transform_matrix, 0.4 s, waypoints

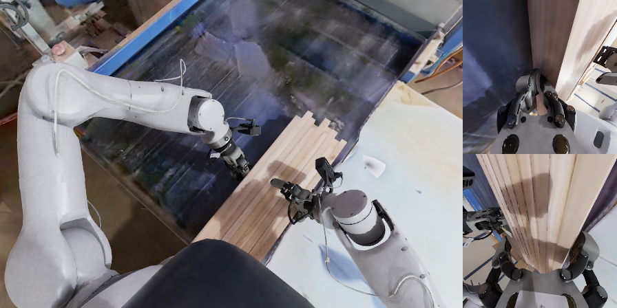R 410 29 46, 0 60 -80, -1 -80 -60, 121. L 400 153 18, -1 -64 -77, 2 -77 64, 0. Camera 179 28 832, 28 23 -93, 64 -77 0
right matrix: 1.000 -0.014 -0.001 0.410 -0.010 -0.799 0.601 0.029 -0.009 -0.601 -0.799 0.046; gripper: 0.121
left matrix: 1.000 0.023 -0.012 0.400 0.009 -0.769 -0.640 0.153 -0.024 0.639 -0.769 0.018; gripper: 0.000

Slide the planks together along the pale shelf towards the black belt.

right matrix: 1.000 -0.016 -0.004 0.411 -0.010 -0.783 0.621 0.107 -0.013 -0.621 -0.783 0.056
left matrix: 1.000 0.001 -0.007 0.406 -0.004 -0.766 -0.643 0.209 -0.006 0.643 -0.766 0.018
